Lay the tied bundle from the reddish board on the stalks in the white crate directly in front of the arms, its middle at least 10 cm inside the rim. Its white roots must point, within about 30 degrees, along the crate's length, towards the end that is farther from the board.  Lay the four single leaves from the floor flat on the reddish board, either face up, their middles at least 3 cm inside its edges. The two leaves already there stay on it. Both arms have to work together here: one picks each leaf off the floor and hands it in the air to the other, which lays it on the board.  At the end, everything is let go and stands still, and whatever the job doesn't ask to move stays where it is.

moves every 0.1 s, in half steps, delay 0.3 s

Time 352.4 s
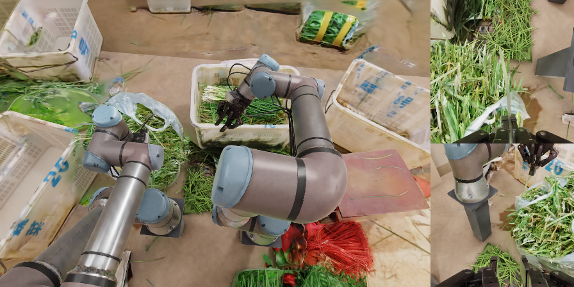C562 R501698373449579466444500583032 L426718348500600500514500401005

R363576473498494502500 L599494546500464500495
R399574469 L579496536500472500495
R436554474 L555498523500480500495
R462536483 L534498516500488500495
R480520488 L519500510502494500495
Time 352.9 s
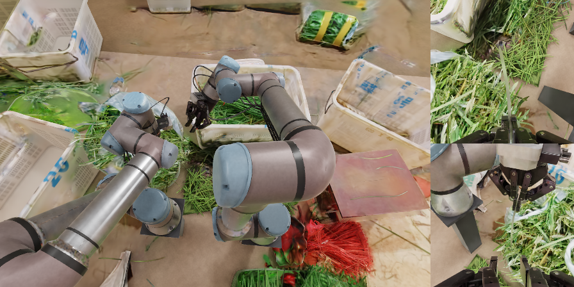C562 R473706373451579463440500580032 L444717357500600499537499407005

R491512493 L511500505
R496506497 L504500503
R498504498
hold
hold
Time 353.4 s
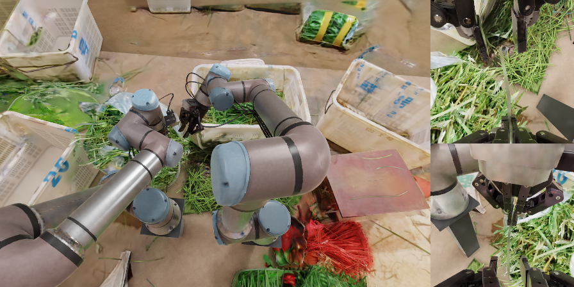C562 R468710371451578463440500580032 L449717358500600500542500409005

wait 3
R491516495500500500490
R482534488500500500490
R478540485502500500490
R476542483
R482532488
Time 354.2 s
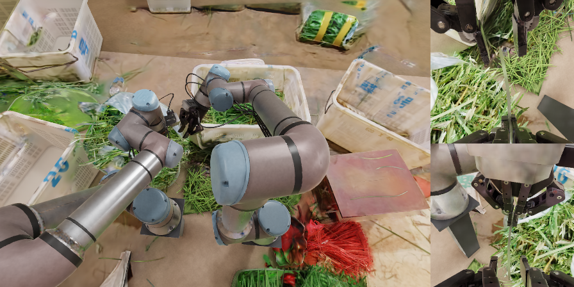C562 R468712370451578462440500580032 L449717359500600500542500409005

R489520491
R493512495500500500478
R498506498500500500478
R498502498500500500478
hold
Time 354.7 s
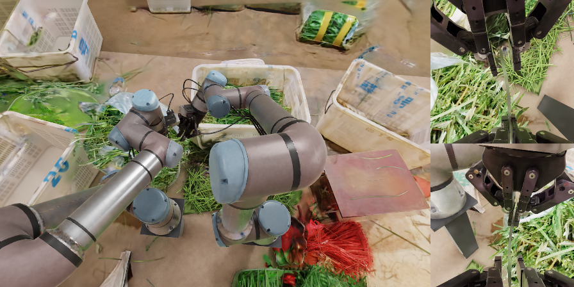C562 R465717368451579463440500580022 L448717359500600500542500409005

R500500500500500500493
R500500500500500498495
R500500500500500498495
R500500500500500500495
hold
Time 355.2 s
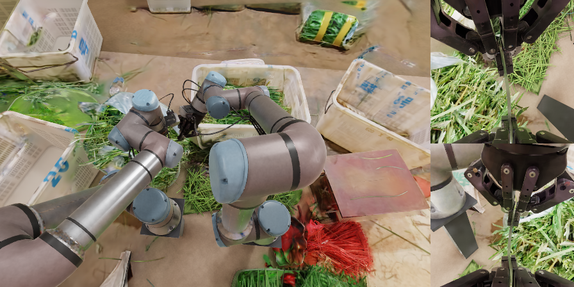C562 R465717368451579463440500580005 L448717358500600500542500409005

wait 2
L500498502500498500514
L500498502500498500512
R521502505 L489484495500500500512
R540504511 L479468491500500500512
R587512515500504500495 L442468471
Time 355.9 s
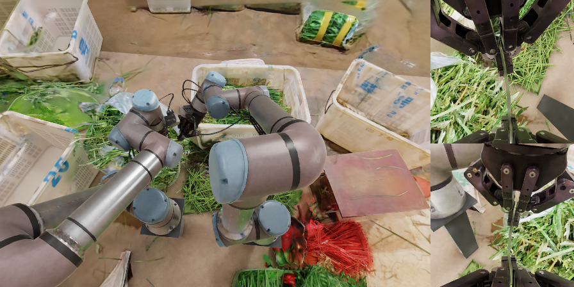C562 R465717368451579463440500580005 L448717358500600500542500409005

R627516516 L408472455500502500500
R668524509500508500495 L373494438500506500500
R697530499500508500495 L347516423500508500500
R718534488500510500495 L333542410500510500500
R727538479500512500495 L328560403500512500500
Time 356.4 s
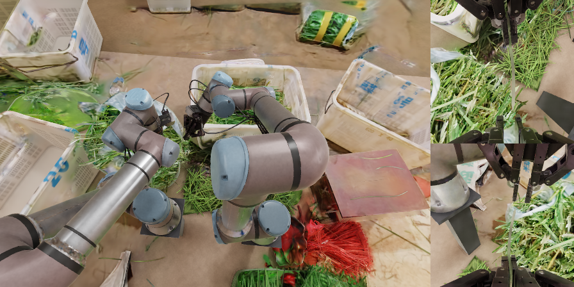C562 R478719370450579464441500581005 L439713354500600500542500409017

R732540472500512500495 L333576394500514500500
R734540468500512500495 L341588389500516500500
R733540464500512500495 L352598380500516500500
R735542462500514500495 L361604371500518500500
R735542460500514500495 L374610363500518500500
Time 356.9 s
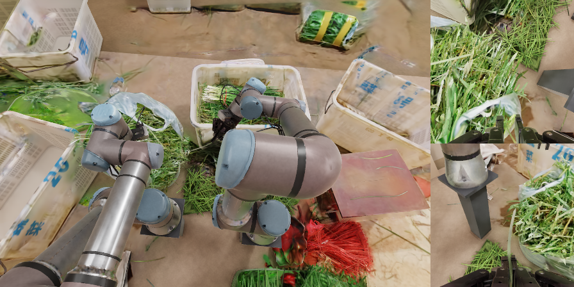C562 R509725368448579466445500584005 L416720342500600500537500407017

R735542460500514500495 L385614355500518500500
R735542460500514500495 L396620352500518500500
R735542460500514500495 L404626349500518500500
R735542462500514500495 L414634350500520500500
R737540464500514500495 L420640351500520500500
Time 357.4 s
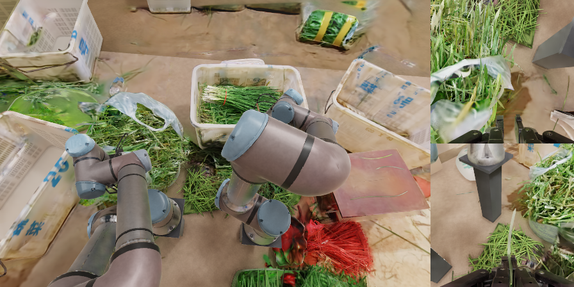C562 R544731363446579470451500587005 L396736323500600500528500404017

R740538465500512500495 L427648356500520500500
R740538465500512500495 L434656361500520500500
R742536465500512500495 L438662365500520500500
R742536465502514500495 L443666368500518500500
R742534467502514500495 L447670372498518500500
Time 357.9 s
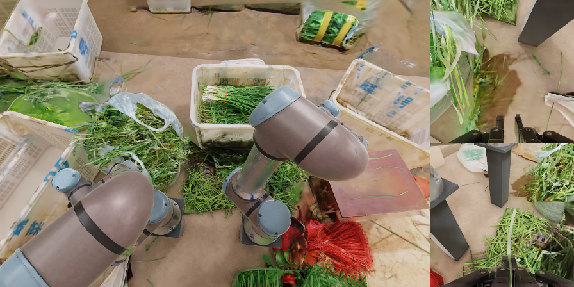C562 R579737358444579473458501591005 L382757302500600500518500402017

R742534465502514500495 L450672373500518500500
R742530465500514500495 L454672373500518500500
R742530465500514500495 L458674372500520500500
R742528465500514500495 L459674370500518500500
R742528467500512500495 L461674372500518500500
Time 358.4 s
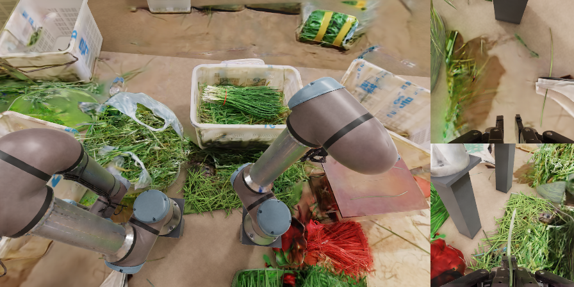C562 R614742353442579478464500593005 L373782283500600500509500400017

R742532467500512500495 L464676374500518500500
R742534467500512500495 L466680377500516500500
R738546466500512500495 L472684389500516500500
R736554466500512500495 L475688398500514500500
R710570469500512500495 L482674420500510500500
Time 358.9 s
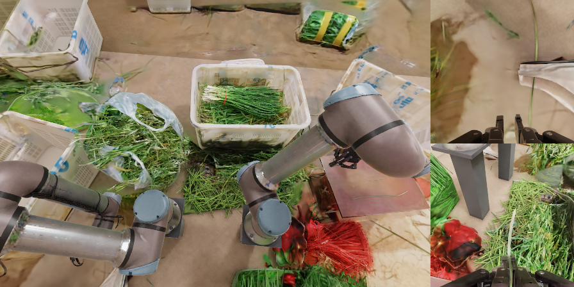C562 R650747349441579481470500595005 L366808264500600500499500400017

R686584472500510500495 L488658439500508500500
R638586478500508500495 L493630459
R599586483 L497604474
R563572488 L498578484
R537560491 L499558492
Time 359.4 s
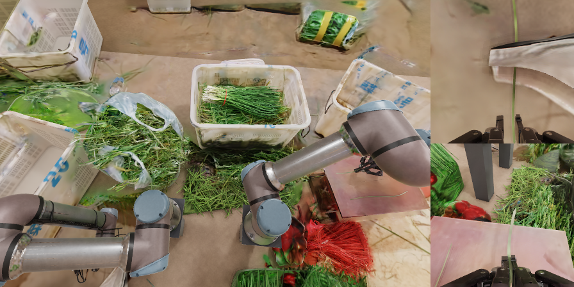C562 R682756345440579485476500597005 L363833252500600500493500400017

R522540495 L499538494
R512526496 L500524498
R508514497 L502512498
R506506497 L502506498
R506502497
